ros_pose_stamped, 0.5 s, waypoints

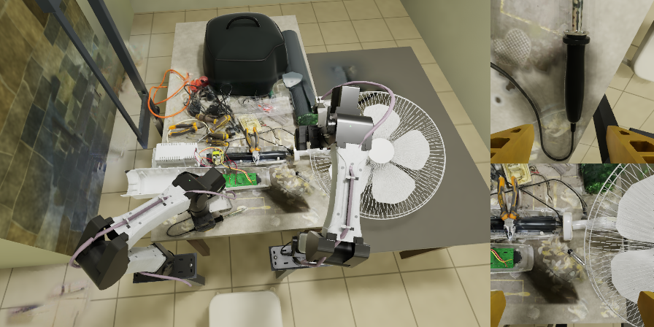R 274 -281 319, 48 -2 -88, -1 -100 1, 94. L 143 87 86, -1 1 -100, -95 -31 1, 52. Camera -125 -47 967, 46 -2 -89, -8 -100 -2
right_pose: {position: {x: 0.2739, y: -0.2815, z: 0.3193}, orientation: {x: 0.969, y: -0.004, z: 0.246, w: 0.008}}
right_gripper: {position: 0.0940}
left_pose: {position: {x: 0.1434, y: 0.0871, z: 0.0865}, orientation: {x: -0.810, y: 0.586, z: 0.008, w: 0.000}}
left_gripper: {position: 0.0520}

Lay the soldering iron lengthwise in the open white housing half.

left_pose: {position: {x: 0.1350, y: 0.0930, z: 0.0360}, orientation: {x: -0.810, y: 0.586, z: 0.009, w: -0.002}}
